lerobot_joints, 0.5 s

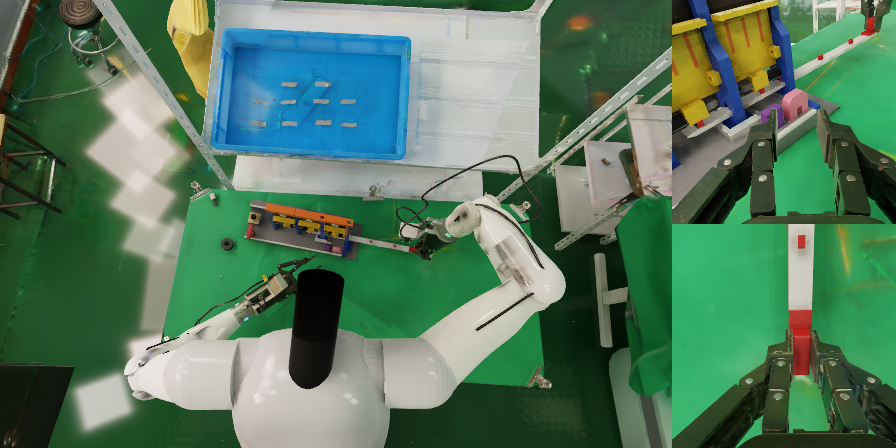R joints 107 -35 -87 79 -88 -74 34, 355 -322 63, 2 15 -99, 98 -20 -1, 12. L joints -28 49 60 -57 -13 59 86, 309 15 76, 58 -80 -15, -81 -57 -10, 31. Camera 40 -42 1347, 30 -1 -95, -1 -100 1
{"right_j1.pos": 107.4, "right_j2.pos": -34.7, "right_j3.pos": -87.3, "right_j4.pos": 79.2, "right_j5.pos": -87.9, "right_j6.pos": -74.1, "right_j7.pos": 33.8, "right_grip.pos": 13, "left_j1.pos": -28.0, "left_j2.pos": 49.2, "left_j3.pos": 60.2, "left_j4.pos": -57.0, "left_j5.pos": -12.5, "left_j6.pos": 58.6, "left_j7.pos": 85.9, "left_grip.pos": 32}

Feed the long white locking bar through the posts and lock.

{"right_j1.pos": 107.7, "right_j2.pos": -35.7, "right_j3.pos": -87.4, "right_j4.pos": 78.2, "right_j5.pos": -87.8, "right_j6.pos": -74.6, "right_j7.pos": 33.9, "right_grip.pos": 28, "left_j1.pos": -28.0, "left_j2.pos": 49.2, "left_j3.pos": 60.2, "left_j4.pos": -57.0, "left_j5.pos": -12.5, "left_j6.pos": 58.6, "left_j7.pos": 86.0, "left_grip.pos": 33}
